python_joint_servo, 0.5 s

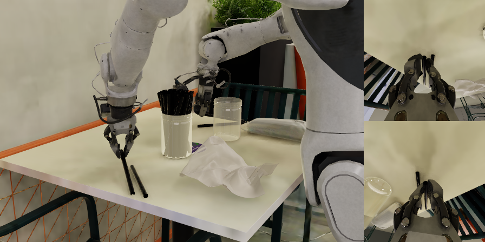R joints -11 -55 -2 -51 -17 -27 60, 540 -296 45, 10 11 -99, 74 -68 0, 9. L joints -8 -66 43 -66 -16 -8 -42, 505 212 48, 11 -8 -99, -68 -74 -1, 8. Camera -227 1085 447, 51 -82 -26, -85 -53 0
right.servo_j([-0.185, -0.952, -0.027, -0.896, -0.291, -0.471, 1.055])
right.gripper.move(0.009)
left.servo_j([-0.147, -1.147, 0.754, -1.145, -0.275, -0.140, -0.732])
left.gripper.move(0.008)

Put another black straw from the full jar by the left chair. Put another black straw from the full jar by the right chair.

right.servo_j([-0.213, -0.994, -0.037, -0.826, -0.310, -0.487, 1.016])
right.gripper.move(0.001)
left.servo_j([-0.084, -1.194, 0.752, -1.061, -0.272, -0.159, -0.709])
left.gripper.move(0.001)
